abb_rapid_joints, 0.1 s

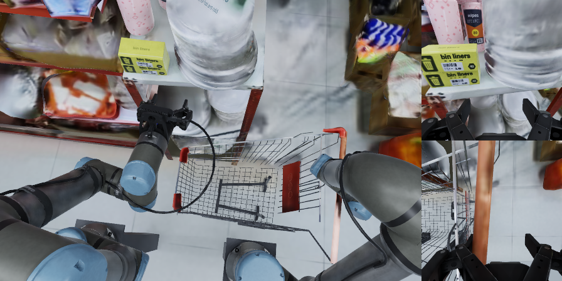R joints -124 -129 -125 -13 93 -34, 339 -616 -305, 9 1 -100, 1 -100 -1, 88. L joints -103 -94 -149 37 98 -4, 454 46 48, 90 -8 -43, -9 -100 1, 88. Camera 88 -114 893, 28 3 -96, 12 -99 0
T_ROB_R: MoveAbsJ [-123.6,-129.0,-125.5,-13.2,93.1,-33.8], vmax, fine, tool0;
T_ROB_R: g_MoveTo 87.6;
T_ROB_L: MoveAbsJ [-102.7,-94.1,-149.4,36.5,97.6,-3.8], vmax, fine, tool0;
T_ROB_L: g_MoveTo 87.6;

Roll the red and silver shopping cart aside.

T_ROB_R: MoveAbsJ [-125.1,-129.5,-123.5,-14.7,93.0,-35.3], vmax, fine, tool0;
